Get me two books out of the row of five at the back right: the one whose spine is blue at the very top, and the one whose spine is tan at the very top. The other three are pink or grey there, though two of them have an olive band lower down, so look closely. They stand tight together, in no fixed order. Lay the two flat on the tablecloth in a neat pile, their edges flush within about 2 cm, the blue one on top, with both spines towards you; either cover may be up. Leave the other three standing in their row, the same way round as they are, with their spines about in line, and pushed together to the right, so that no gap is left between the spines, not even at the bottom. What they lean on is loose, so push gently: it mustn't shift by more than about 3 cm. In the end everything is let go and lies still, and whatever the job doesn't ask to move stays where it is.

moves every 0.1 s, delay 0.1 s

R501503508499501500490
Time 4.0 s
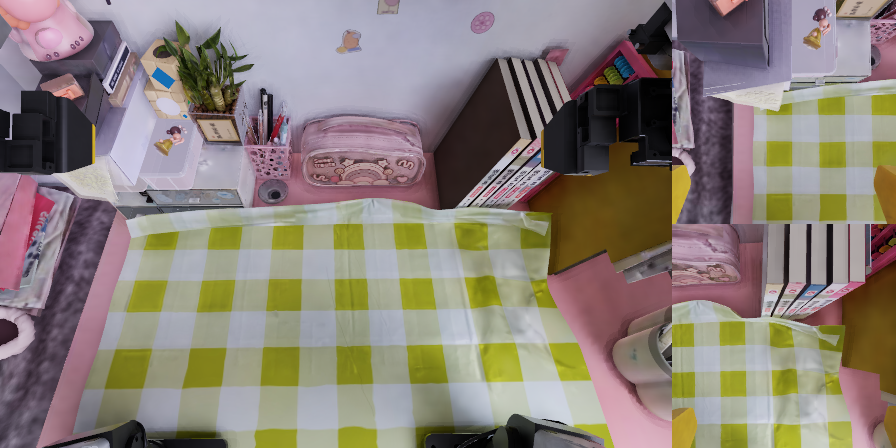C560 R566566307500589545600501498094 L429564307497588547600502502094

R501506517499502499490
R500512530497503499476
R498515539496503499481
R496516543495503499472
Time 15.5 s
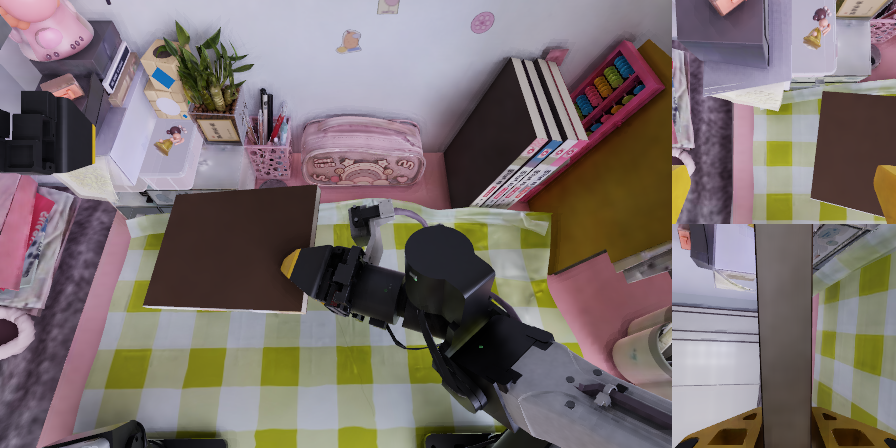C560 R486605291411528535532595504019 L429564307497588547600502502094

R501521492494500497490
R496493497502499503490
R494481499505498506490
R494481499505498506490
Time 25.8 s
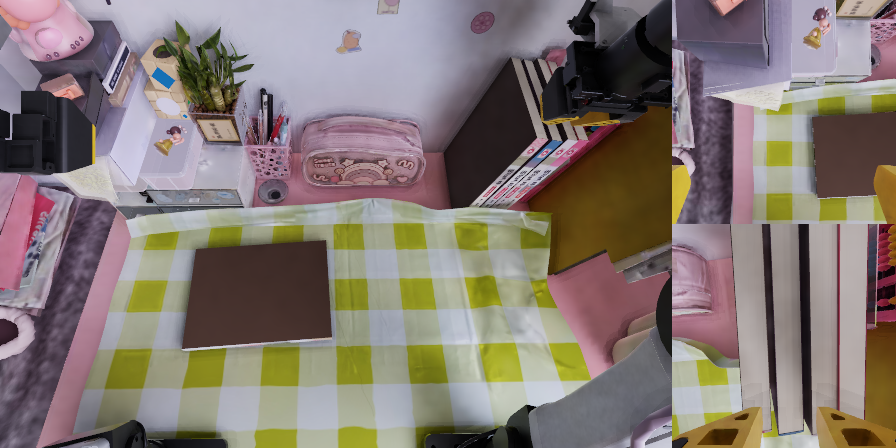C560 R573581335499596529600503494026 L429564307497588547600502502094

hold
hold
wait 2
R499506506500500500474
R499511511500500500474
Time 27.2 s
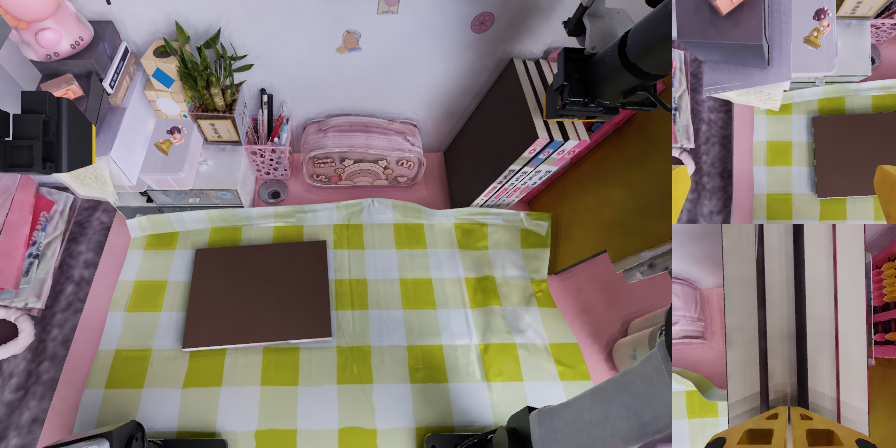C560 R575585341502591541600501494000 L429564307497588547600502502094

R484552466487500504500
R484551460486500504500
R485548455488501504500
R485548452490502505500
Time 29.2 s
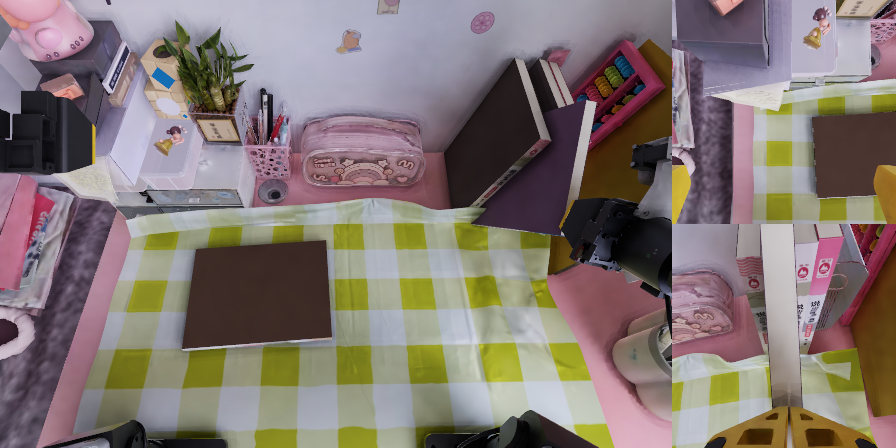C560 R572589306496565576597520489004 L429564307497588547600502502094

R493489495503496501528
R492492498503496500515
R493494499503497500507
R494494498503497501500
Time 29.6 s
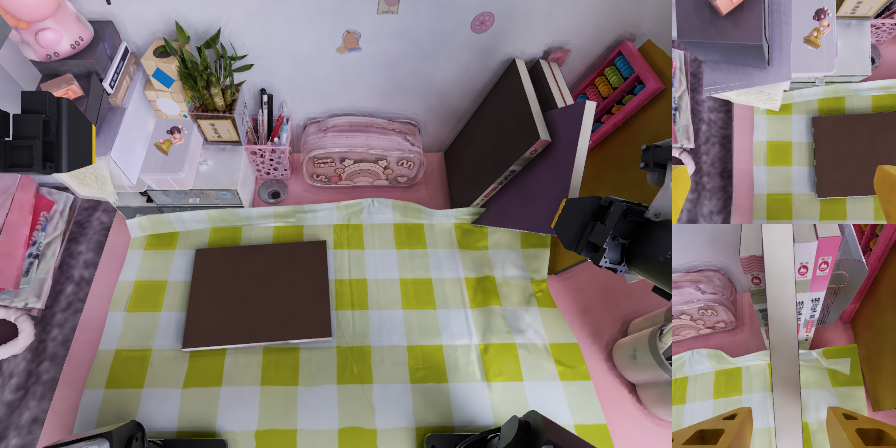C560 R573588304494565576597521490036 L429564307497588547600502502094

R494494498503497501500
R494494499503497501500
R493495499502497501500
R494496499
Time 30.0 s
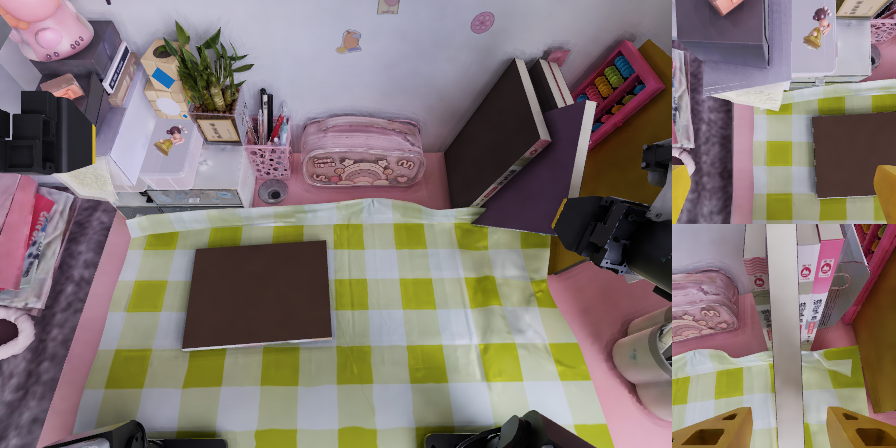C560 R572588304493564577597521491036 L429564307497588547600502502094

R496497499
R497498499
R498499500
hold
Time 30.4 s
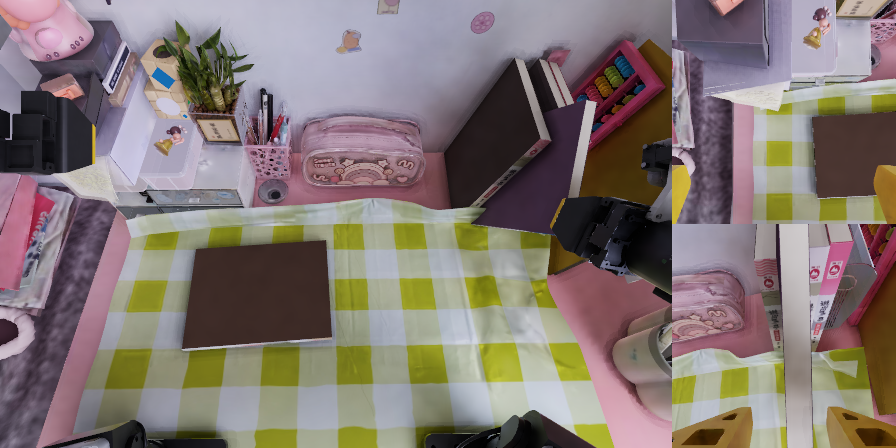C560 R571587304492563577597522493036 L429564307497588547600502502094

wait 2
R502500507
R503502514501500499500
R504504522
R504508525
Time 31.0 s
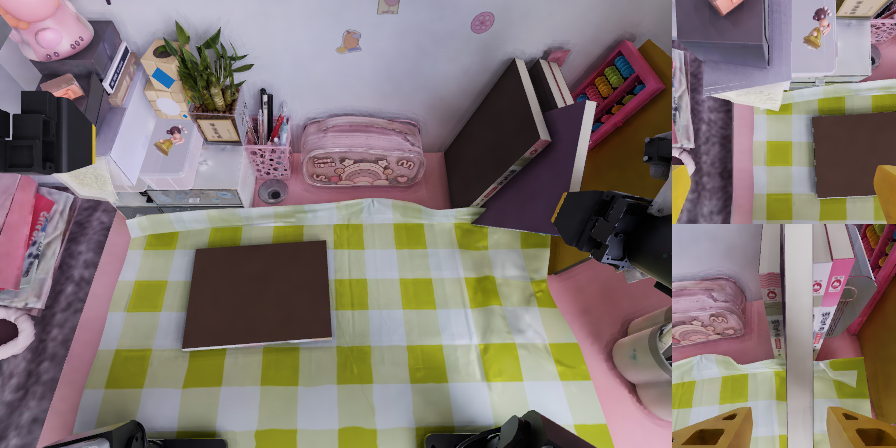C560 R571585307492561579598520495036 L429564307497588547600502502094

R503516522498502501500
R502521520498503501500
R500522513498503501500
R499530507494503502500
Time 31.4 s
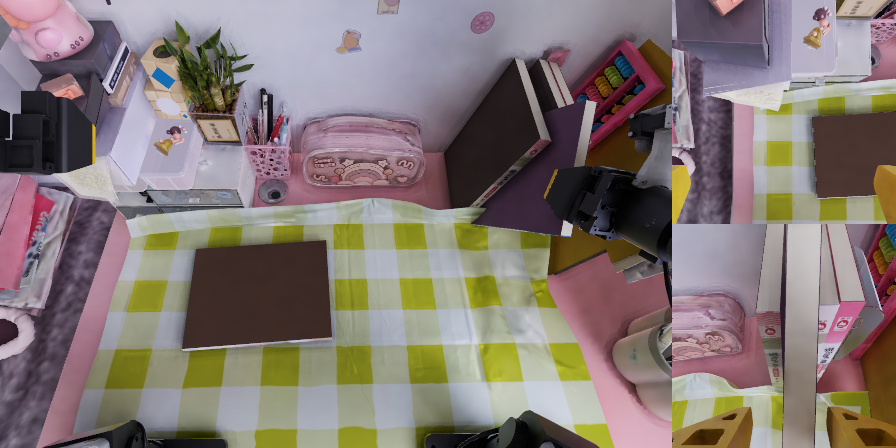C560 R572586315491558581598518498036 L429564307497588547600502502094

R500529502493504503494
R501522500495503502494
R501518498496503502500
R500517498496503502500
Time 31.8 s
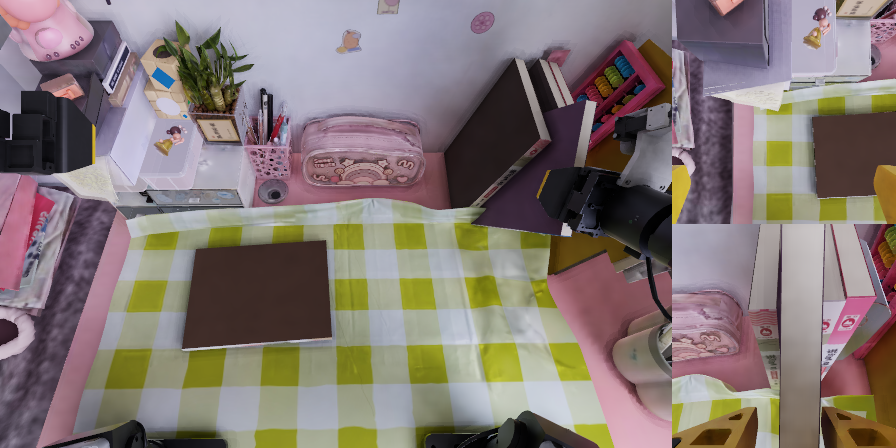C560 R572589317491559580598519497031 L429564307497588547600502502094

R500517498496503502500
R500517498496503502500
R501513498496502501477
R501508499498501501477
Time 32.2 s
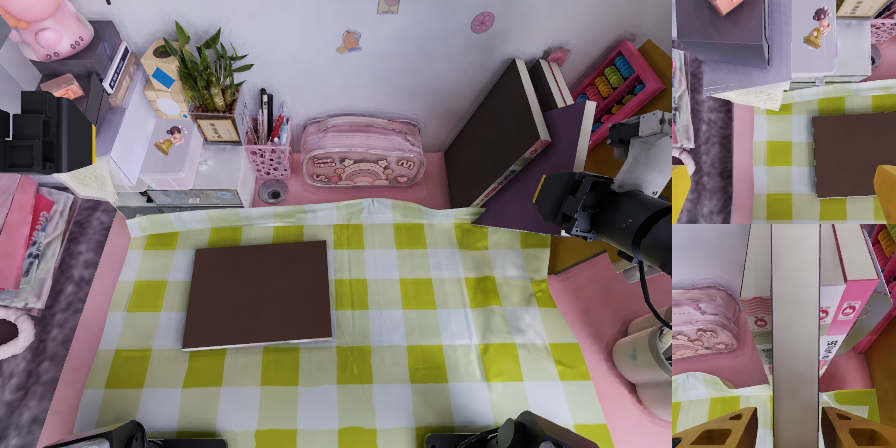C560 R572592316492561579598520495025 L429564307497588547600502502094

R500504500499500500490
R500504500499500500490
R500504500499500500490
R500504500
R500504499
R500504499
R500504500
R500504499
R500504499
R500504499
R500504500
R499501493494499501490
R497497487490498503490
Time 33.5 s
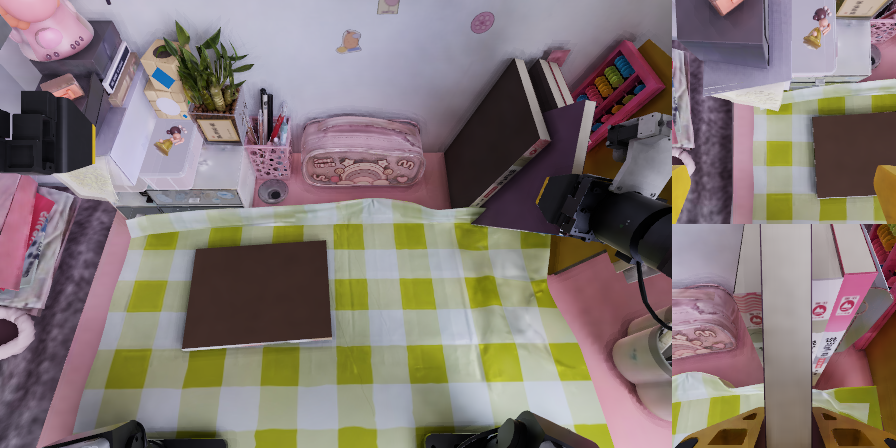C560 R572593316492561578598521494019 L429564307497588547600502502094

R500482482485497502490
R502468480483495502490
R505464484485494500490
R508464491489493497490
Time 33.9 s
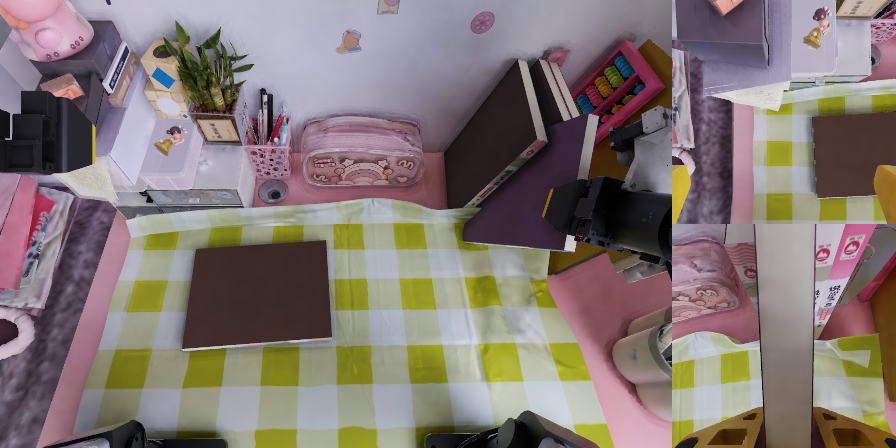C560 R570592308486579560596525490019 L429564307497588547600502502094

R509464495492493495490
R509465495492493495490
R508466495493492495490
R507469495492491496490
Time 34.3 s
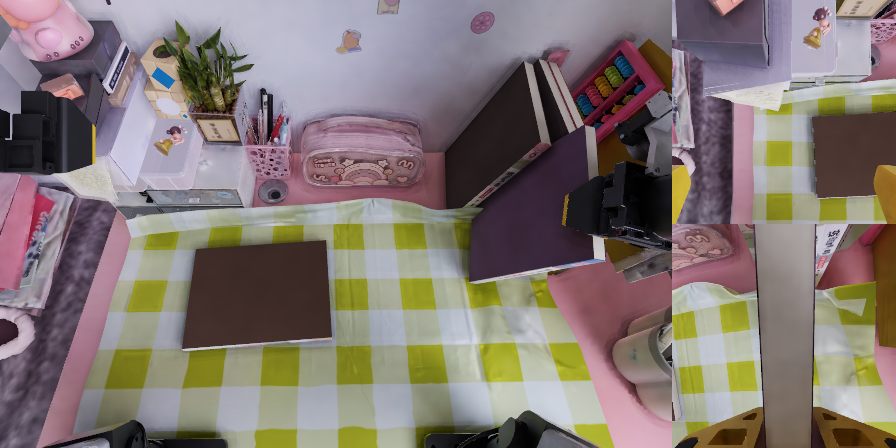C560 R571587301482592534597523489019 L429564307497588547600502502094

R504474488496491496490
R502478482500491497490
R495482472507495501490
R490484467512499504490
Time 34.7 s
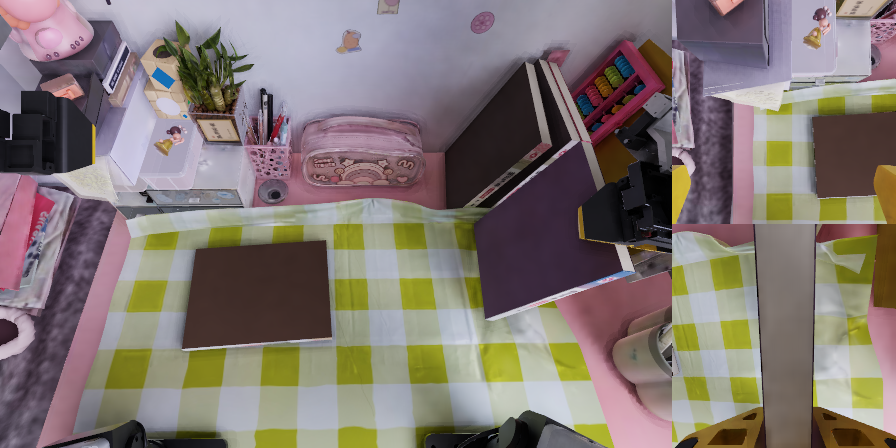C560 R572586295480596520597522492019 L429564307497588547600502502094

R462483476514502516490
R434481488512503529490
R418480506512502538490
R411477516512503543490
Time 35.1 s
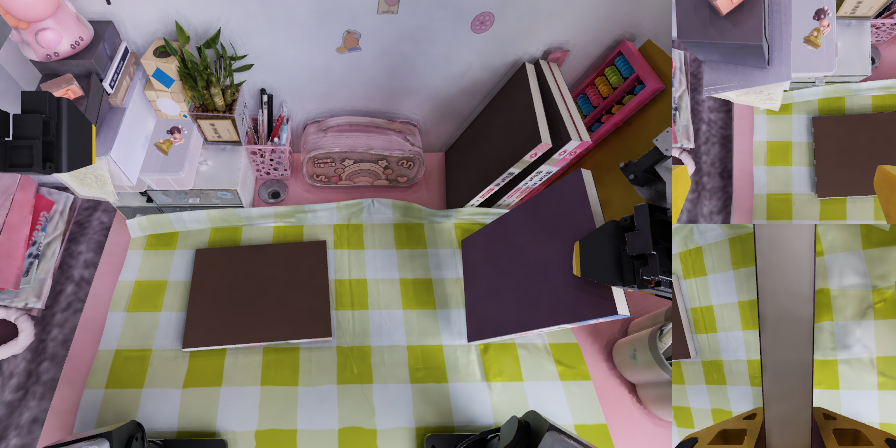C560 R563586286471593525594532491019 L429564307497588547600502502094

R410475521512503545490
R409473520510503546490
R407476514506501547490
R408478506502499548490
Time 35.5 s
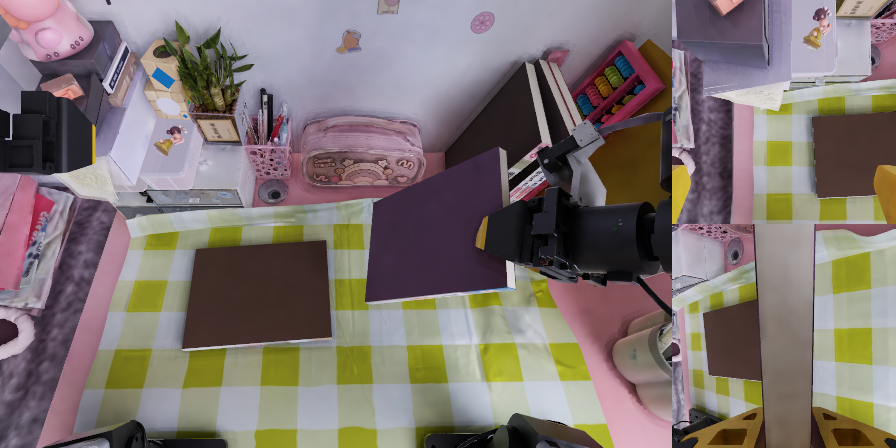C560 R539587296445575537580559499019 L429564307497588547600502502094

R418486496497497545490
R429492489493496540490
R442501484489494532490
R451507482487493526490
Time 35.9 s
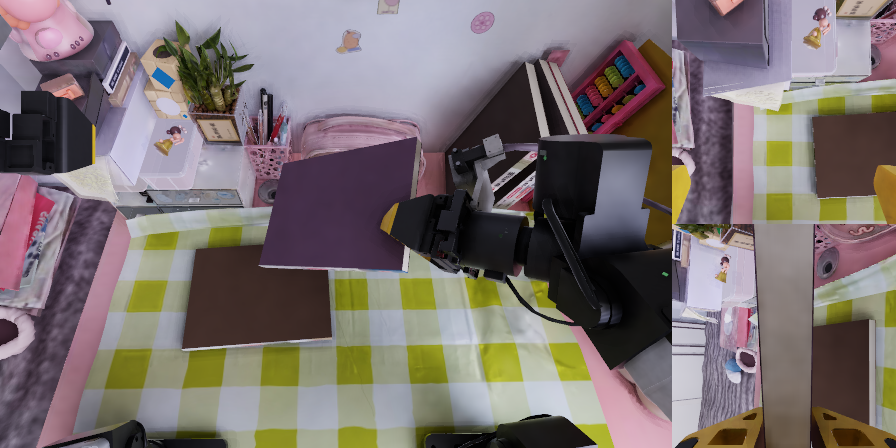C560 R513591301422548541554584506019 L429564307497588547600502502094

R466511479486493517490
R477515478486492510490
R487503485492493506490
R491487493500494506490
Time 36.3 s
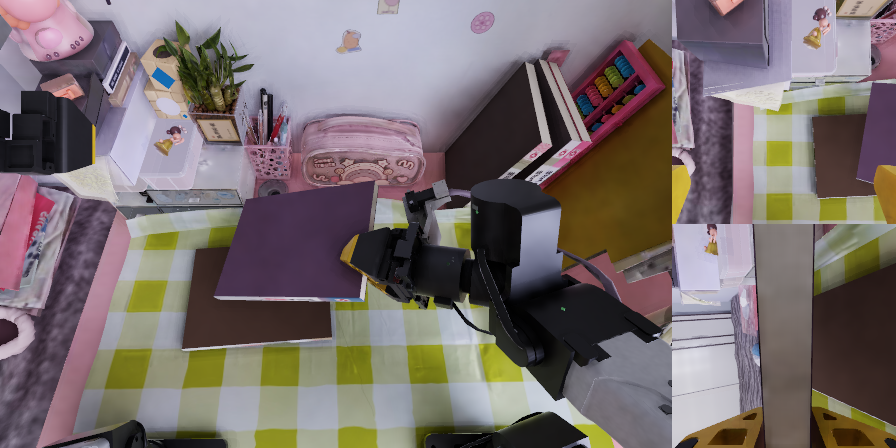C560 R503603295416544531544590492019 L429564307497588547600502502094

R493475498505495507490
R493473498507495507490
R493474498507495507490
R494474498507494506490
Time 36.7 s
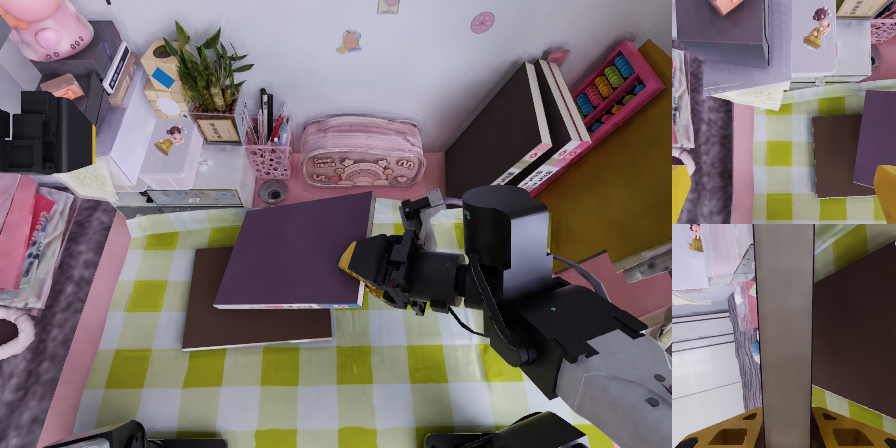C560 R503604294416545529543589488019 L429564307497588547600502502094

R494477497506494506490
R495479497506495505490
R496482500505497504490
R498486502504498502490
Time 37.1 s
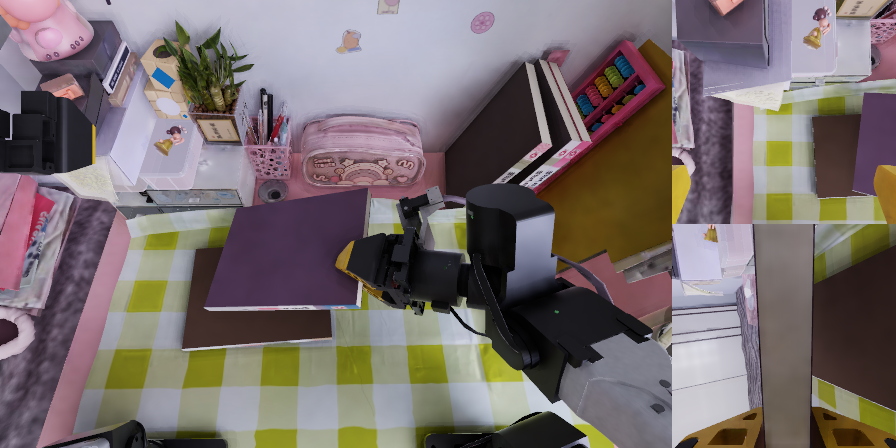C560 R502601293413541527540591492019 L429564307497588547600502502094

R499491503
R500496503
hold
R501502501
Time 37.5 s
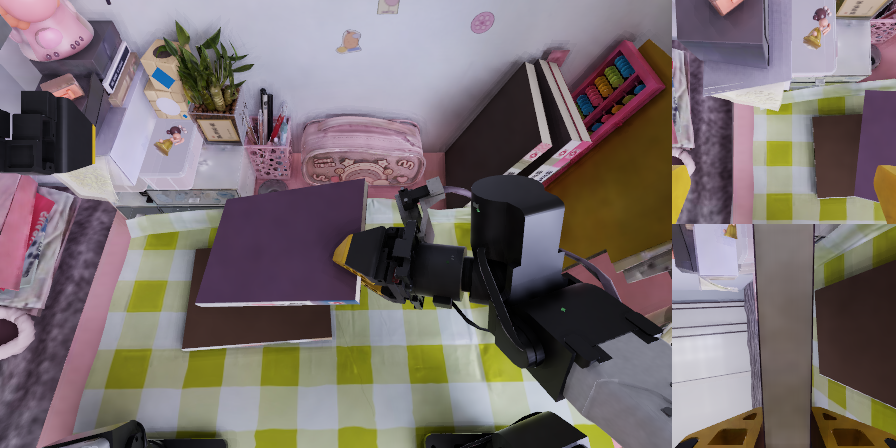C560 R501597293411538527538592496019 L429564307497588547600502502094

R501502501
R501502502
R501501502
R501501502
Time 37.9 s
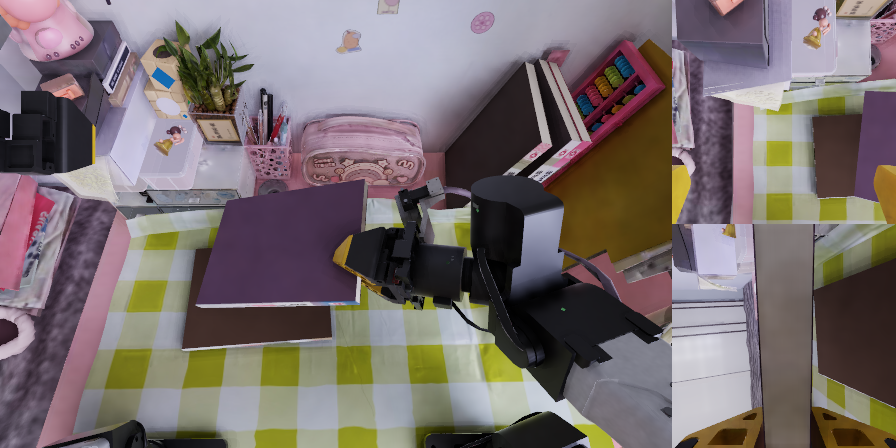C560 R501598293412538527538592496019 L429564307497588547600502502094

R501502501
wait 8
R483500501505494505490
R466499502511489510490
R462519494506486509490
R468549482494486504490
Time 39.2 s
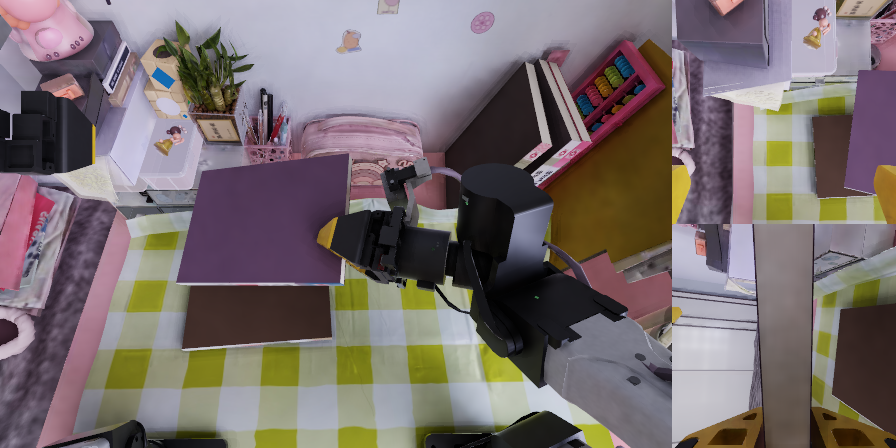C560 R494593298407526527531594515019 L429564307497588547600502502094

R483568479485491499490
R495567481484496497490
R504560482485499494514
R507556482485500491500
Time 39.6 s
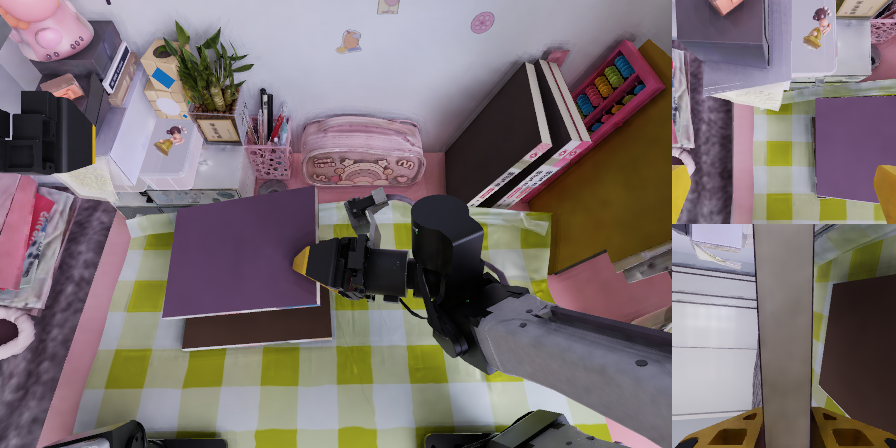C560 R488610295405526517528595512021 L429564307497588547600502502094

R513557480487501481514
R518562478490501471505
R519548485501499468511
R515527498514496470509
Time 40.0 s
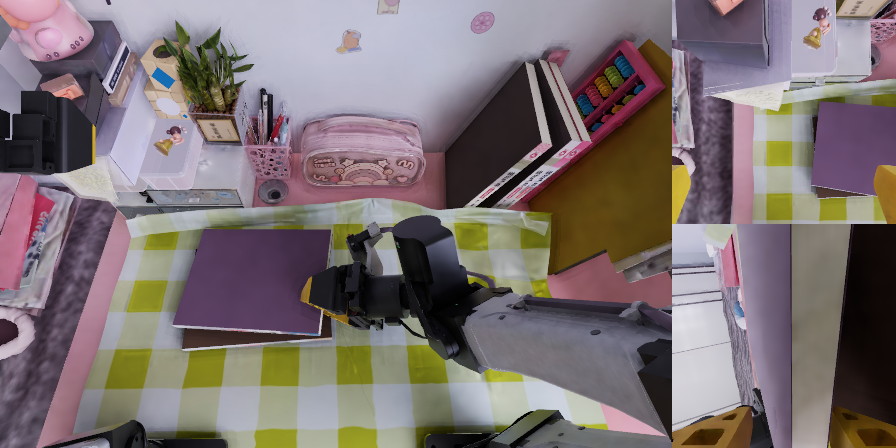C560 R492628288413548507548587493039 L429564307497588547600502502094

R513506510518496480506
R517503510515497487500
R518499513511500493500
R518496515509503496500
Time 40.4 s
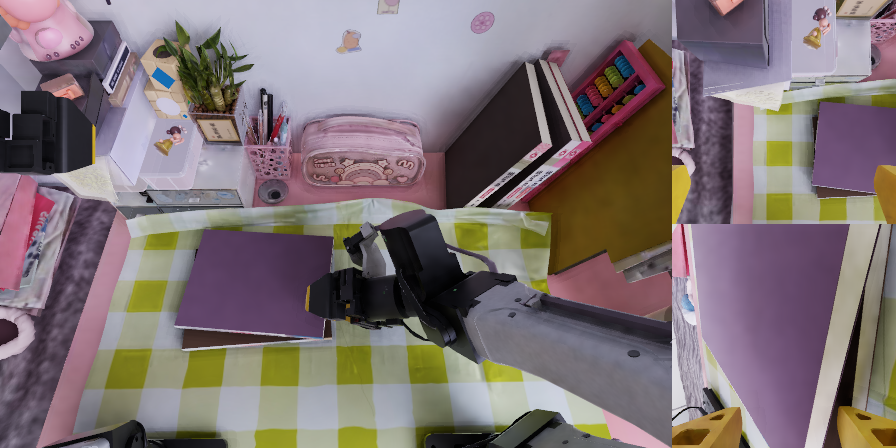C560 R494629289422562509563577507047 L429564307497588547600502502094

R516503507504504496500
R513510499499503496500
R510513495497502495500
R510514494496503495500
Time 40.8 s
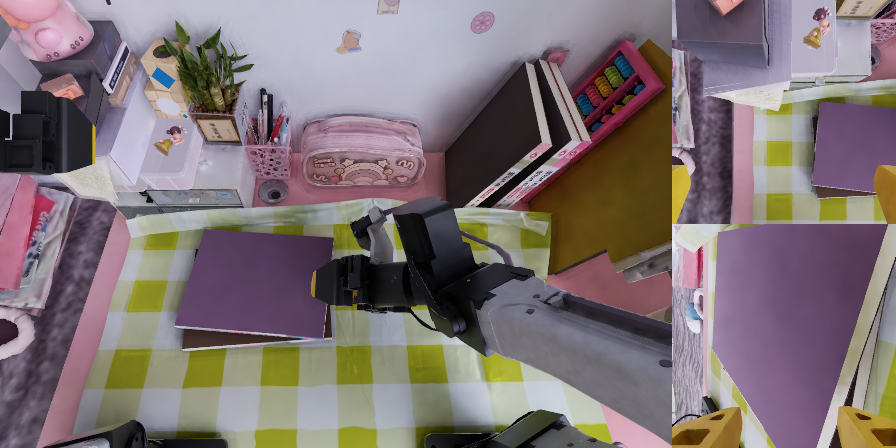C560 R496626293422561515562577513047 L429564307497588547600502502094

R509513494496503496500
R509513495496503496500
R509513495497503496500
R507512495497502496500
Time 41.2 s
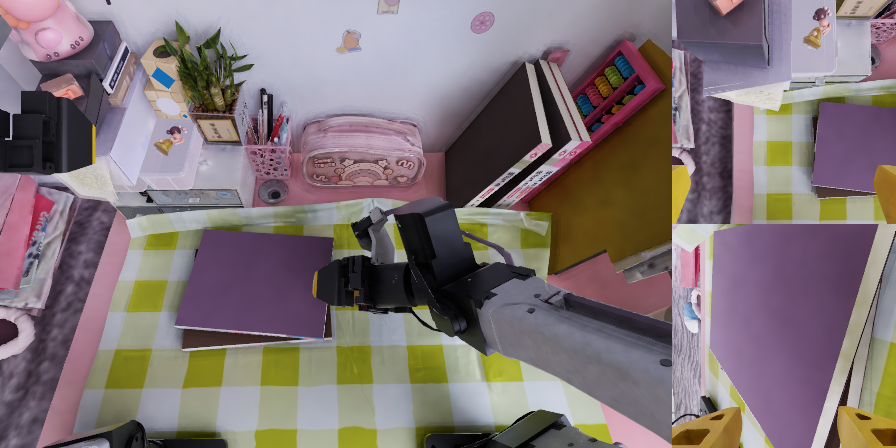C560 R497626293422561515563577512047 L429564307497588547600502502094

R506510494497502497500
R504507496
R502504498
hold
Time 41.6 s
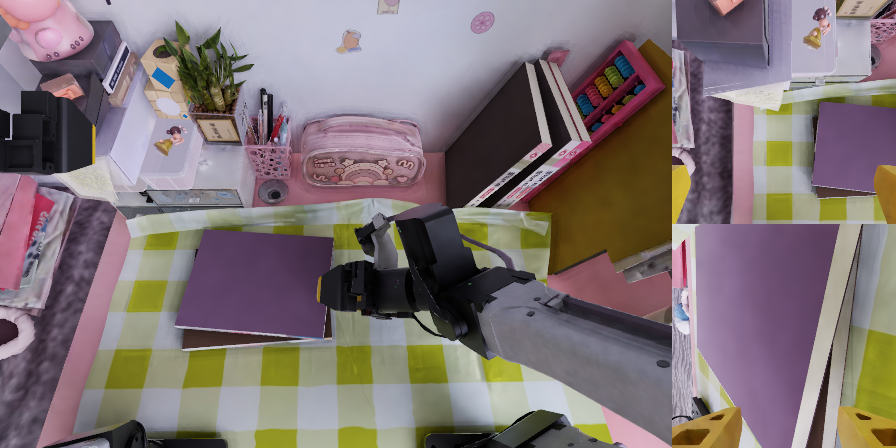C560 R498629292425564514566575510047 L429564307497588547600502502094

hold
hold
R500500501 L502508496498501497495
R500500502 L505517493496501494495
R500500505 L510530487493502489488
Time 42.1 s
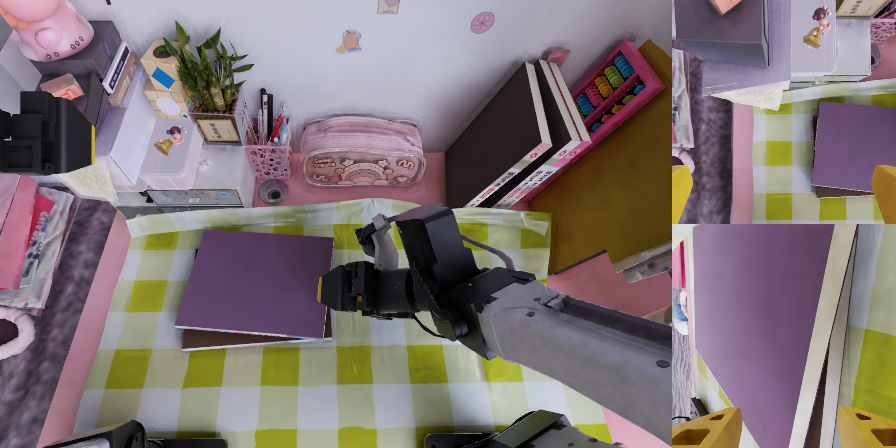C560 R499629292425564515566575510047 L429565307498589546600501502091

R499500507 L512535483492503486490
R498500507 L512528485495503486495
R497499511 L514528486495504485490
R496497515 L515530485495504484490
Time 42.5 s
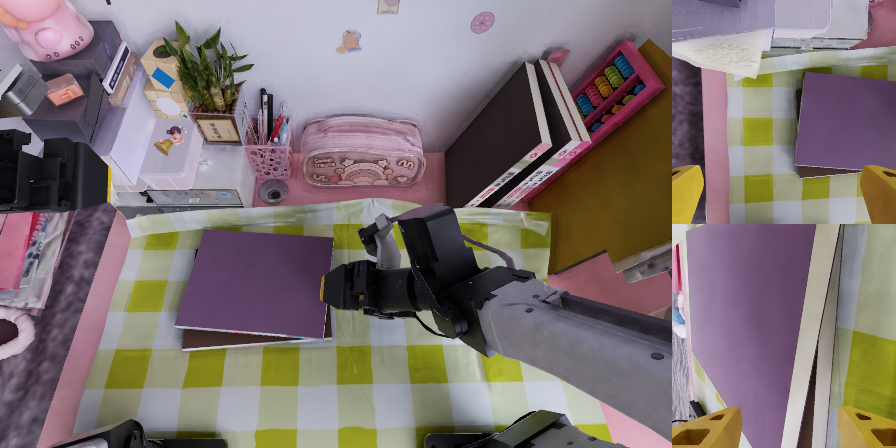C560 R500630293426565515566574507047 L431577302510593535599489502078

R495495516502498501500 L514527487496504486495
R495495516502497502500 L515528487496504485490
R495495517502497502500 L516530486496504485490
R495495517502497502500 L515528486496504486495
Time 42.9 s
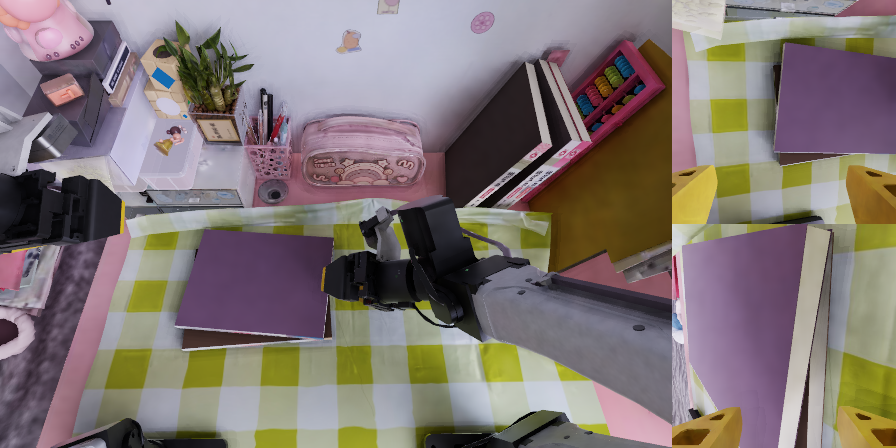C560 R500631297426566516567574506047 L434588297524593526597475503063

R494495517502496502500 L514530488497504486492
R494495517502496502500 L514532490497504487492
R494495517502496502500 L514535488496503487500
R494495517502497502500 L514537491497503489500
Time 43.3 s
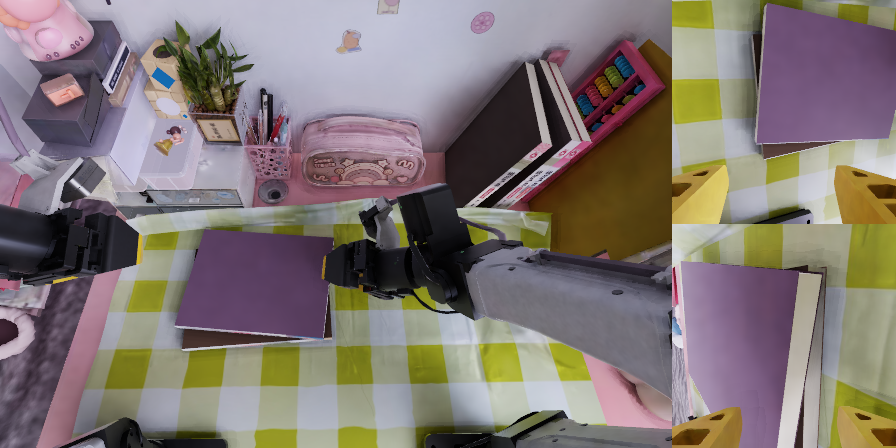C560 R500631301426566515567574506047 L438599293536591519593463502053

R494495518502497502500 L513539493498502491500
R494495517502497502500 L513539493498502492500
R494496516502497502500 L513538494498501493500
R494496514502496503500 L512534495499501494500
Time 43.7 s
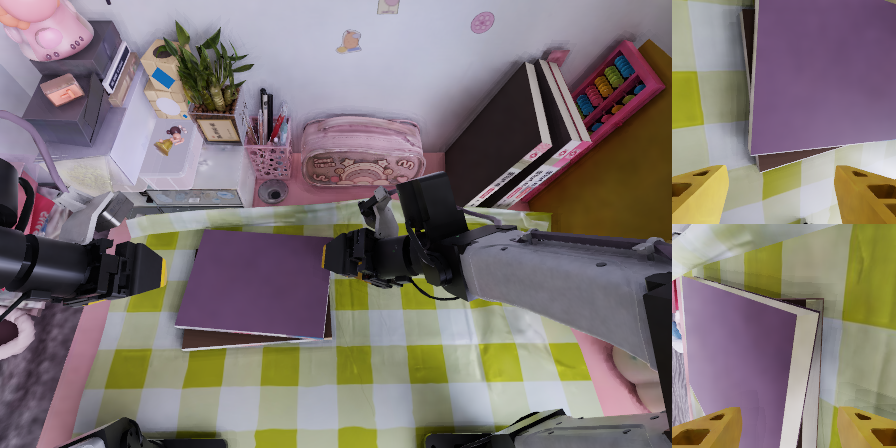C560 R500631305426566516567574506047 L440612291541589517591458502053

R495496513502496503500 L511530495499500495500
R495496511502497502500 L511525495498500496500
R494495509502497502500 L510517496498500496500
R494495509502497502500 L509514497498500496500
